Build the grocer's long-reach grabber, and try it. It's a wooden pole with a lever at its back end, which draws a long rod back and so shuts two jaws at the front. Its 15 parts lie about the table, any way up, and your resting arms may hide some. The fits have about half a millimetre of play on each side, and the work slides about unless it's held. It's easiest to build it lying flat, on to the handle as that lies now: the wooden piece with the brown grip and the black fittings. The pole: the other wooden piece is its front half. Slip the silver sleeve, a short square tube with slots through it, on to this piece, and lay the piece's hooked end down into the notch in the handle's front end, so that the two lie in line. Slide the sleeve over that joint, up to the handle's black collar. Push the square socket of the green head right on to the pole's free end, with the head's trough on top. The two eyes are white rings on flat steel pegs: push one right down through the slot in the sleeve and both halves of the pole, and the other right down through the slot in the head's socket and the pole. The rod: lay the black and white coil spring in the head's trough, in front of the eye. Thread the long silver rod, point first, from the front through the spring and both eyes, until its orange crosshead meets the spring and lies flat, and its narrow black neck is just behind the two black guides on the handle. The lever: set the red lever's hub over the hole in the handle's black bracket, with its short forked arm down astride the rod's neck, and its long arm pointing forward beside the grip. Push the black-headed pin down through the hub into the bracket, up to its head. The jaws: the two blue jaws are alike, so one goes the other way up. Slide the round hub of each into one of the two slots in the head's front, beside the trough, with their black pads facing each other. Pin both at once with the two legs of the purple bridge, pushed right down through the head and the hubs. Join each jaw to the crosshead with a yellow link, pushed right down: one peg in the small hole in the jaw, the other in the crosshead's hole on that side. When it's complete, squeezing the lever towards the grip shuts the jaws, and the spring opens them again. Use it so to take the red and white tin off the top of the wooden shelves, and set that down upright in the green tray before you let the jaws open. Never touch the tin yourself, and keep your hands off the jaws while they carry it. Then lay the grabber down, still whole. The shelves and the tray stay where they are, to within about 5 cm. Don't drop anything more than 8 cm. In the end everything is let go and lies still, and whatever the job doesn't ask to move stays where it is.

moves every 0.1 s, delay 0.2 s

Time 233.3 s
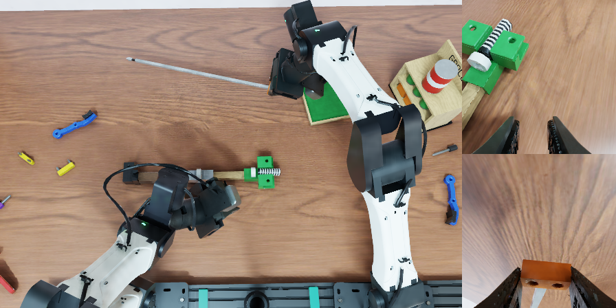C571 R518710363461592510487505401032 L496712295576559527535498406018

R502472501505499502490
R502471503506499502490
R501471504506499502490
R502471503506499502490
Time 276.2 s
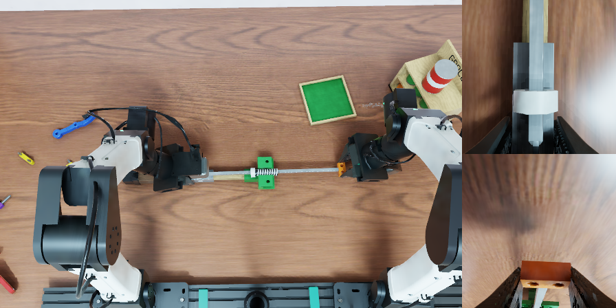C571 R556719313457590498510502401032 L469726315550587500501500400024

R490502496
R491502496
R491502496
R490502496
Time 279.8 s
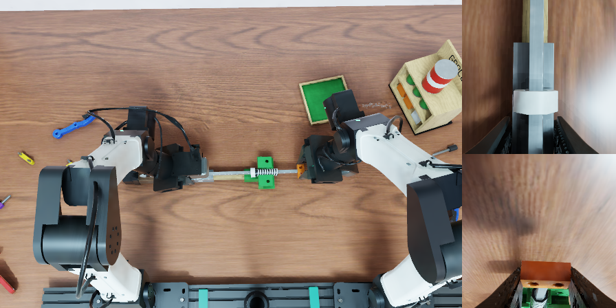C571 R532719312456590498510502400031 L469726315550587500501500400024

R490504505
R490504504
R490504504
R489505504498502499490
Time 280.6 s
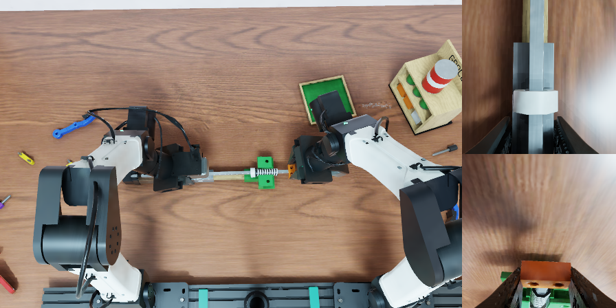C571 R527719312457590498509502400031 L469726315550587500501500400024

R490505505
R490505505
R490505506
R491505505
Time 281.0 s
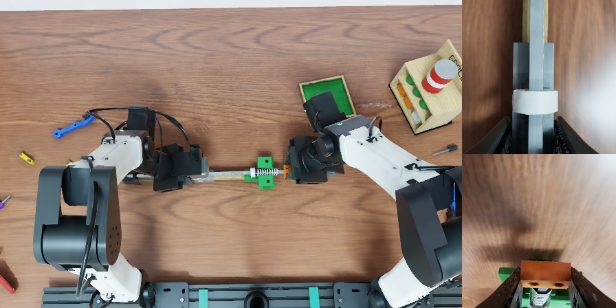C571 R524719312457590498509502400031 L469726315550587500501500400024

R492505506
R494505505
R495505505
R496504503498501500490
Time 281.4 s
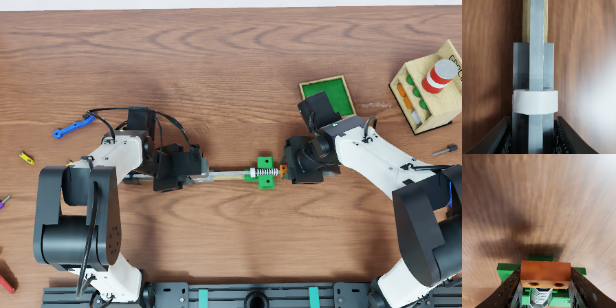C571 R522719312457590498509502400031 L469726315550587500501500400024

R497503500498501501490
R497502499
R497503499
R497503499
R497503499
R497503499
R497503499
R498503499
R499503499
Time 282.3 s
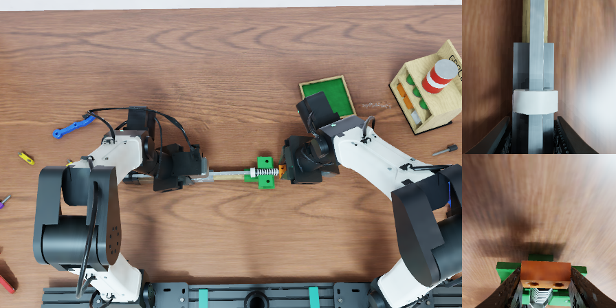C571 R522719312457590498509502400031 L469726315550587500501500400024

R499503499
R499503499
R499503499
R499503500
R499503499
R499503500
R500502500
R500502500
R500502500
R500502500
R500502500
R500502500
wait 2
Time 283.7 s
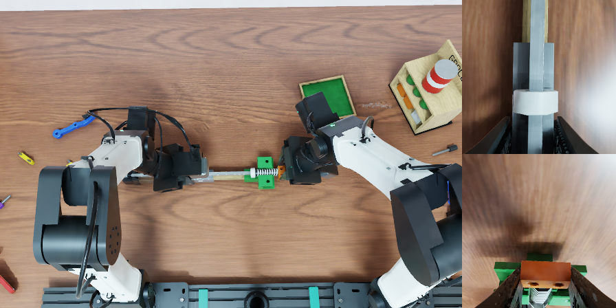C571 R521719312456590497508501400031 L469726315550587500501500400024

hold
R500501501500499500520 L500500500500500500520
R501501501500499500520 L500500500500500500520
R501501501500499500517 L500500500500500500517
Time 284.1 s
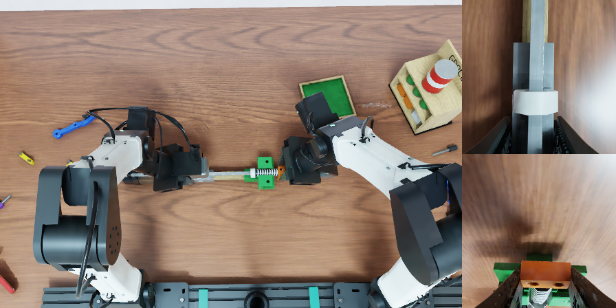C571 R521719312456590497508500400033 L469726315550587500501500400026

R502500502
R503500503
R503500503
R504497506502501498500 L498493505502500500500
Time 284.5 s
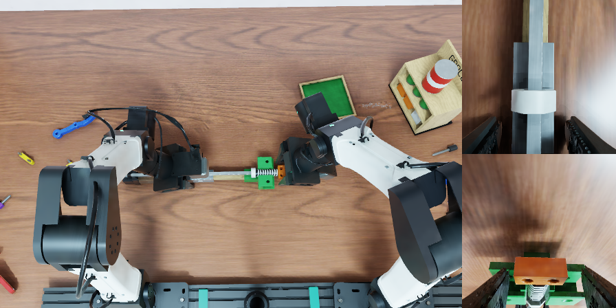C571 R520719311455589495509499400050 L469726315550587500501500400043

R505493509503501498500 L496486509504499500500
R507487511503501499500 L493476511505499500500
R508480513504501499500 L491466513506499500500
R510473512504501499500 L480458511508497503500
R513466512505501499500 L470456507508495506500
R512465512507501500500 L450464496508490513500
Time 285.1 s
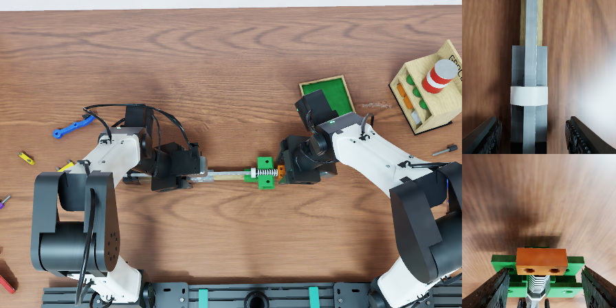C571 R521717311455589493509497400050 L468719314550587500502499400043

R510467513508500500500 L435473490508485520500
R508476511507500500500 L423483480505481526500
R507484509506501500500 L419494468500479528500
R507487508506501499500 L417500463496478529500
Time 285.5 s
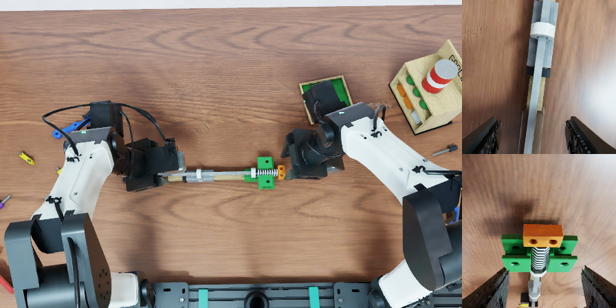C571 R523710312455589494509498400050 L450709312534593514517509402043

R506488508505501499500 L416501461494477530500
R506488508505501499500 L416501460492476530500
R506488508505501499500 L416501458491476529500
R506488508505501499500 L416500458489475529500
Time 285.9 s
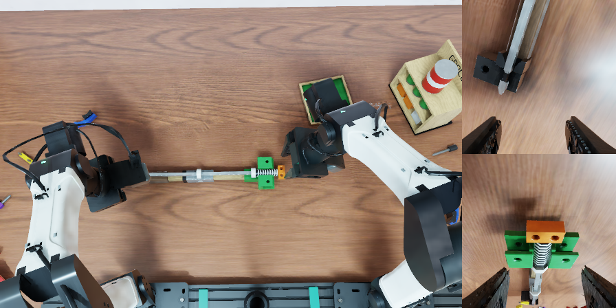C571 R523710312455589494509498400050 L424708302503599516539513409043

R506488508505501499500 L417499458488475529500
R506490507505501499500 L418498456486474528500
R505494505504500499500 L419501453484473526500
R504499502 L419500452482472525500
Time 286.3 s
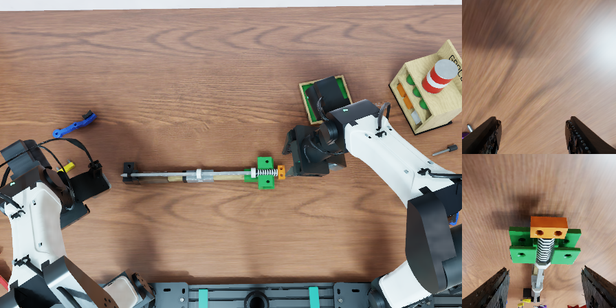C571 R523707314454589497508501400050 L397708292472596506558522422043

R503501502 L419496453482471524500
R503501501 L427493460484474522500
R503501501 L434492466486477520500
R503501501 L456500473490484513500
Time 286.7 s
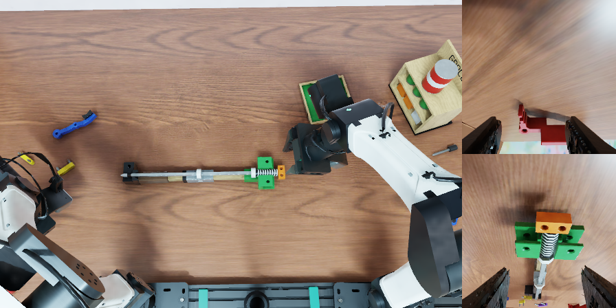C571 R524706314454589498508502400050 L373711279454586480573524436043

R503501501 L472508478493490508500
R503501501 L484507485496494505500
R503501501 L490507488497496502500
R502500501 L495505489497497501500
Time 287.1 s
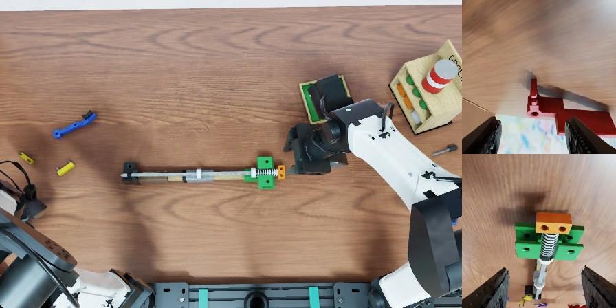C571 R524707314454589498508502400050 L363714274449580469578528443043

L496503490497498501500
L498501491497498500500
L499501490497498500500
L499501490497498500500
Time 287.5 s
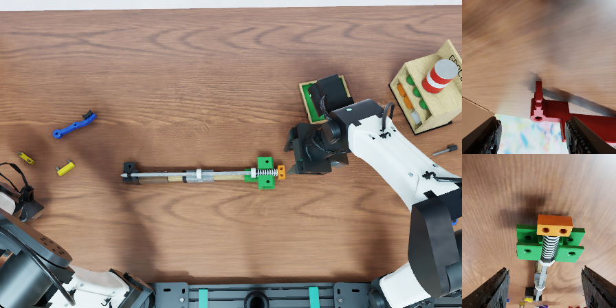C571 R524707314455589498508502400050 L362715273448580469578528444043

L499501490497498500500
L499501490497498500500
L499501491497498500500
L500501492497499500500
L500502495
L501502496
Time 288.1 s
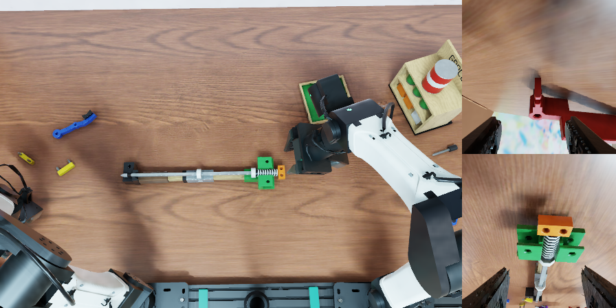C571 R524707314455589498508503400050 L361715272448579467578528444043

L501502496
L501502496
L501502496
L500501497
L500501497
L500501498
L500501498
L500501498
L500501498
L500501498
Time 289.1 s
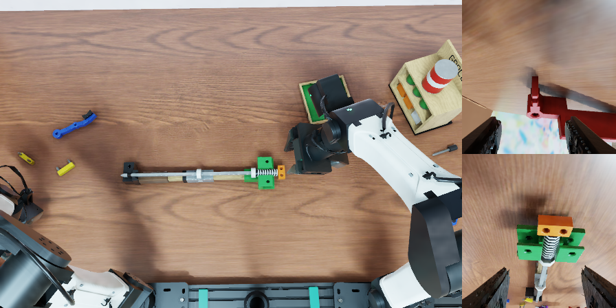C571 R524707314455589499508503400050 L361715271449579466578527444043

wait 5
L498504499
L495507498
L494511496
L495511496
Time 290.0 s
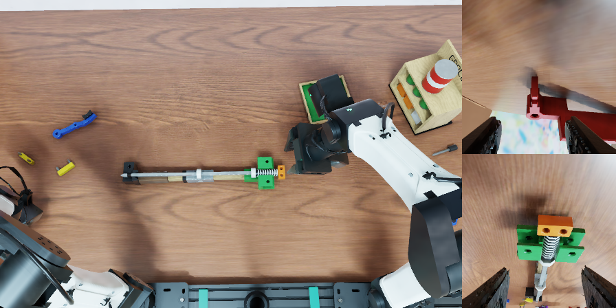C571 R524707314455589499508503400050 L360716271448578466578528444043

L496510497
L497509498
L497508499
L497508500
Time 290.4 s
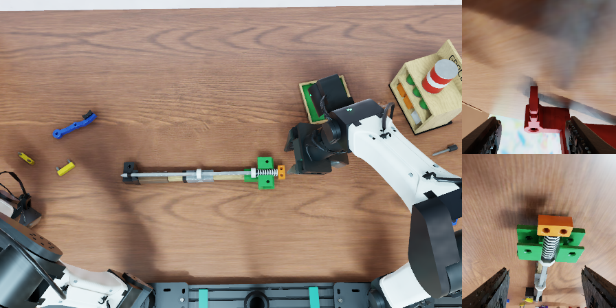C571 R524707314455589499508503400050 L358719269448578465579527445043

L497508500
L498507501
L499506501
L500504502
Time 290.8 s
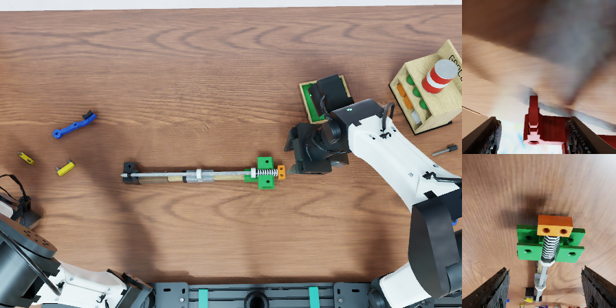C571 R524707314455589499508503400050 L357722269448578465579527444043

L501503502
L501501502
L501501502
L500501502
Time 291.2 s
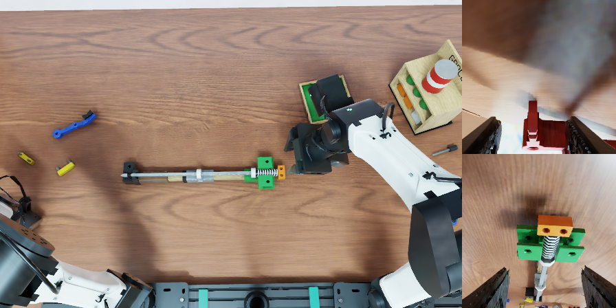C571 R524707314455589499508503400050 L357722268448578464579526444043

L500501502
L501501503
L501501503
L501501503
L501501503
L500501503
L500501503
L500501503
L500501503
L500501503
L500501503
L500500502
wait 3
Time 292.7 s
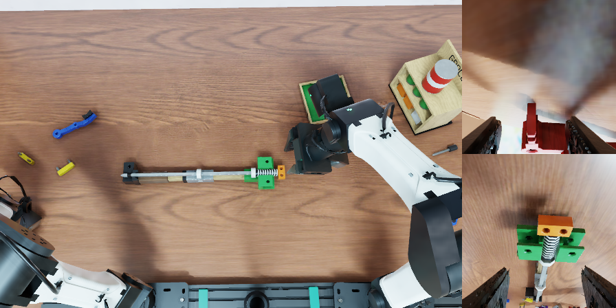C571 R524707314455589499508503400050 L357723269449579465578526444043

L500499501500500501460
L500499501500500501460
L500500501500500501481
L501500500500500500495
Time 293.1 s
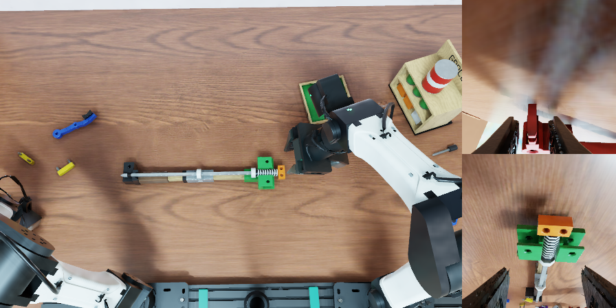C571 R524707314455589499508503400050 L357723269449579466578527444006

L501500500500500500495
L501500500500500500495
L498492502501500502495
L495485504502500503495
L493474504502500504495
L492464505503500505495
L492454508505500503495
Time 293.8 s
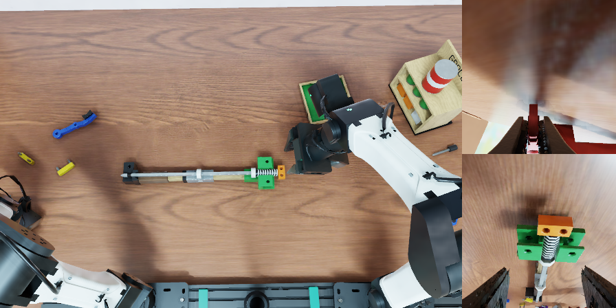C571 R524707314455589499508503400050 L358723269449579466579526444006

L492449511508500501495
L503459517517502492495
L513470522525503483495
L523481528534503474495
